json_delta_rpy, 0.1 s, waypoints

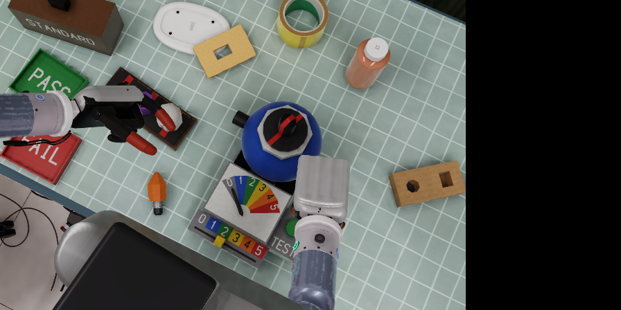R 406 -62 206, -9 30 -95, 96 28 0, 26, tips -13 71 145, -28 112 142, -27 76 81, -46 83 80, -63 89 75. L 368 161 296, 9 -100 -1, 70 7 -71, 65, tips 14 51 146, 28 131 144, 26 80 79, 43 81 74, 61 89 69. Camera 230 -36 1109, 19 10 -98, 47 -88 0

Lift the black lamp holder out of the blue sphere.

{"right": {"position": {"x": 17.6, "y": 9.4, "z": 40.0}, "rotation": {"roll": 0.0, "pitch": -0.3, "yaw": 0.3}, "grip": 0.45, "thumb": {"thumb_x": -0.4, "thumb_y": -5.7, "thumb_z": 2.0}, "index": {"index_x": -0.2, "index_y": 5.2, "index_z": 2.0}}, "left": {"rotation": {"roll": -0.1, "pitch": -0.2, "yaw": 0.5}, "grip": 0.68, "thumb": {"thumb_x": 0.0, "thumb_y": 1.3, "thumb_z": -0.1}, "index": {"index_x": 0.1, "index_y": -1.1, "index_z": -0.1}}}
